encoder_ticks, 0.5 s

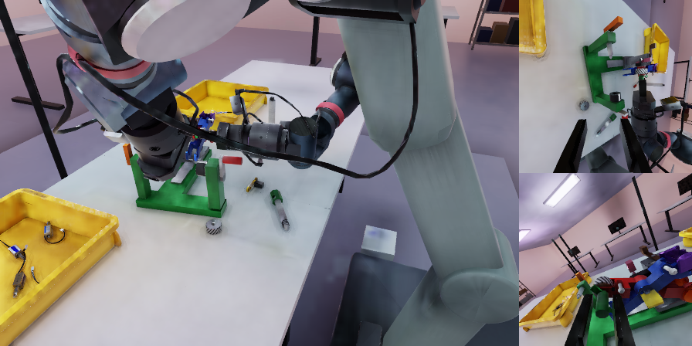R joints -26 -14 65 -85 -88 -63 -131, 345 17 153, 98 18 1, 16 -85 -50, 23. L joints -24 102 -38 -129 103 20 60, 284 217 206, 26 -56 -79, 2 -81 58, 43. Camera -87 676 538, 33 -77 -54, -92 -39 -1
1756,1885,2785,1086,1049,1333,554,23,1775,3211,1619,584,3216,2279,2734,43

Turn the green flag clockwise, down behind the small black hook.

1755,1894,2790,1106,1064,1319,577,23,1774,3211,1619,584,3217,2279,2734,43
